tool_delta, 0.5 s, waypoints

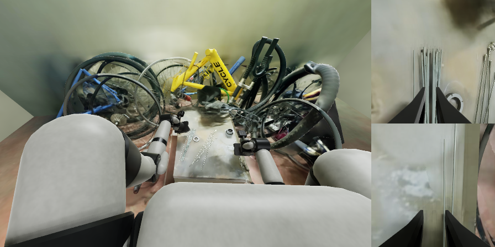R 326 651 387, 0 90 43, 100 2 -2, 23. L 20 624 539, 54 74 39, 84 -49 -24, 11. Base. Camera 935, 0 72 69, 100 0 0

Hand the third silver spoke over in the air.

R498502503500500500501 L500499498500500499500
